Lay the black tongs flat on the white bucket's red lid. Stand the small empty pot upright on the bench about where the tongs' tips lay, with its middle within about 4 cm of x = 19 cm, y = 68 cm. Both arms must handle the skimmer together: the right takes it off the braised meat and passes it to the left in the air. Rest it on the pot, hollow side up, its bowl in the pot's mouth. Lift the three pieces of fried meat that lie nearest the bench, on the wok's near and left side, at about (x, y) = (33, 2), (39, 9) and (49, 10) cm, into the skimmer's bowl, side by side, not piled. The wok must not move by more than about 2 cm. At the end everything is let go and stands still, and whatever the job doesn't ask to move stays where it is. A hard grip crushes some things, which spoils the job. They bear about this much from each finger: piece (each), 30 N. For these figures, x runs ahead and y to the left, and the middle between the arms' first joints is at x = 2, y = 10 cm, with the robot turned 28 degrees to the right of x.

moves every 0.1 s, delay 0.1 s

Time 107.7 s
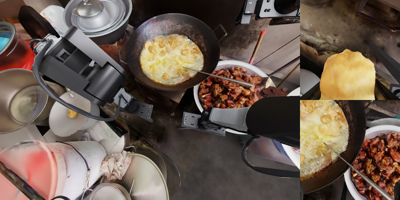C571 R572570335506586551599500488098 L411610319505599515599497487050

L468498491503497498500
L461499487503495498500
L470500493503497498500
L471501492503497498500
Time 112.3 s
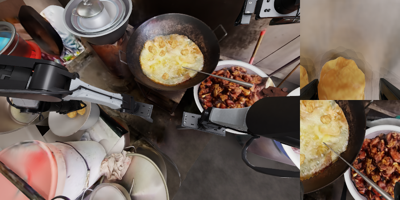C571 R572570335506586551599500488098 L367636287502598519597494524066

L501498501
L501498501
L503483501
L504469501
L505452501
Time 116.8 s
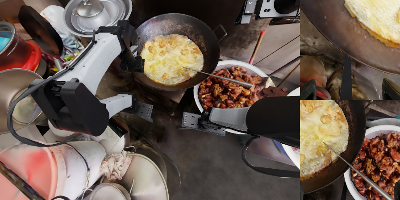C571 R572570335506586551599500488098 L467614331506599513600495492073

L522498516505495503500
L523498519506495502500
L528499522507496502500
L535502524507497502500
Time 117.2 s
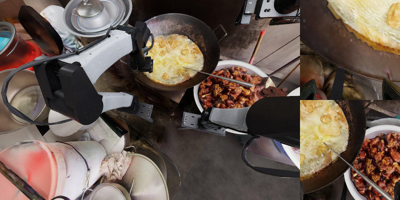C571 R572570335506586551599500488098 L477618333505599511600496491073

L525498520507496501500
L524501521507496501500
L528505523507497500500
L534511523507499501500
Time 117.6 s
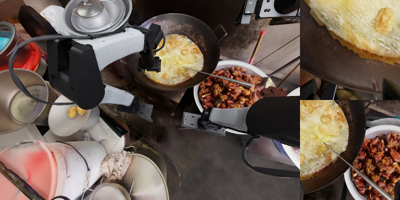C571 R572570335507586551599500488098 L486623337504599512600497491073

L524506519506498501500
L523508519506498500500
L525513521507499500500
L528518521506500500500
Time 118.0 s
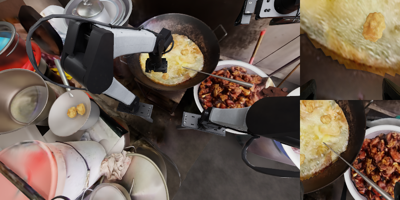C571 R572570335507586551599500488098 L494630339504599512600497490073

L521512517506499501500
L519508517506499500500
L519505519507499500500
L519506518506499500500
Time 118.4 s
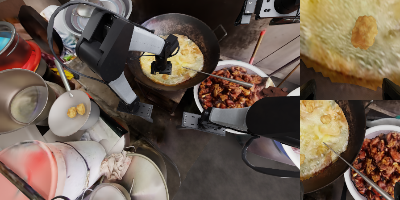C571 R572570335507586551599500488098 L500638340503599512599498490073

L517504517506499500500
L515501517507499500500
L514499517507499500500
L513498517507500500500
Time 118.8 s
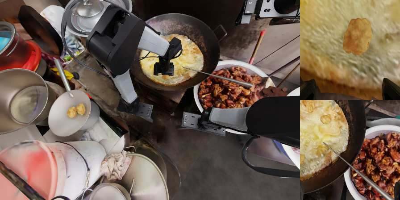C571 R572570335507586551599500488098 L503642341503599511599498489073

L513497517507500499500
L512497517506500499500
L513497517506499500500
L512496516506499500500
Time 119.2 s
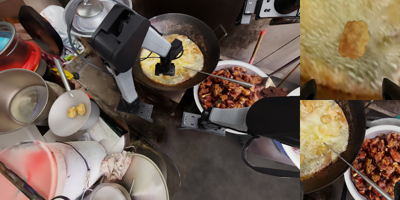C571 R572570335507586551599500488098 L504644342503599511599499489073

L510494515507500499500
L508492515507500499500
L507492514506500500500
L506492513506500500500
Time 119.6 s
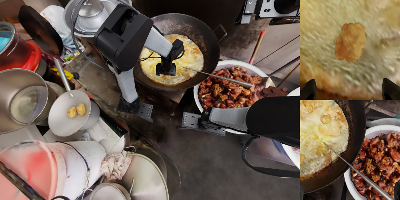C571 R572570335507586551599500488098 L505644342503599512599498489073

L506492513506500500500
L505493511505499500500
L504495508504499500500
L503497505
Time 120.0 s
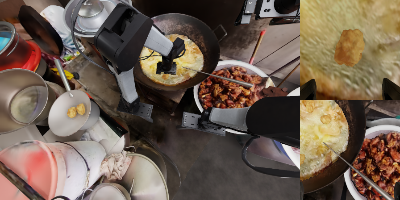C571 R572570335507586551599500488098 L507643345503599516599499489073

L501499502
hold
hold
hold
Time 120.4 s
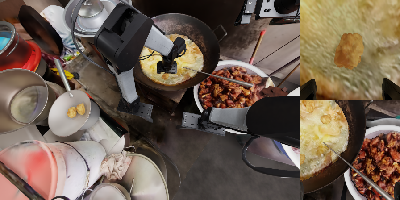C571 R572570335507586551599500488098 L507643345502598517599499490073

L500505502499507498500
L499510503499513496500
L495517501496519496500
L487525494493523498500
L485531491492525499500
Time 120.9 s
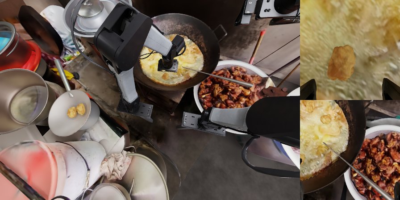C571 R572570335507586551599500488098 L509644350511597521597494477073

L488533490492526498500
L491536489492521498500
L493536488493515499500
L494532487493510500500
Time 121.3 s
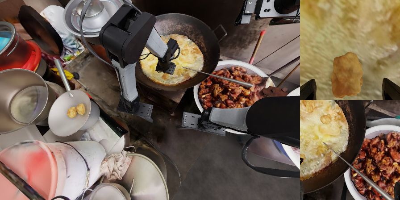C571 R572570335507586551599500488098 L508653352517597517591491459073

L493527487494506500500
L493523489494504500500
L492521489494502500500
L492519490494502501500
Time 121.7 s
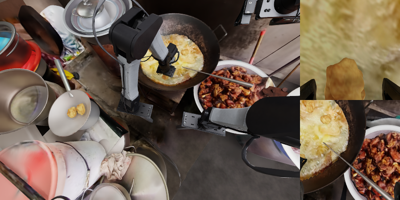C571 R572570335507586551599500488098 L509660351517597515589491455073

L493516491495501500500
L495513493496501499500
L495509494497501499495
L495508493496501499495
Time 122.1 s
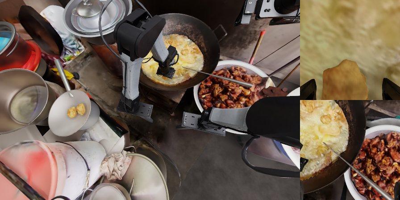C571 R572570335507586551599500488098 L509663351517598514589491455071

L494507492496501500494
L494507492496501500494
L495505493496501499494
L495505493497501499494
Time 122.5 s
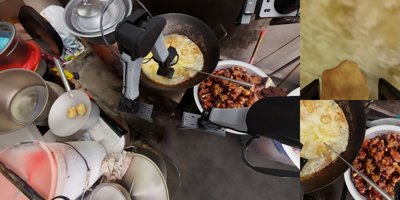C571 R572570335507586551599500488098 L508663351517598513589491455062

L495505494497501499494
L494505493496501499494
L494505492496501500494
L495504492497501500494
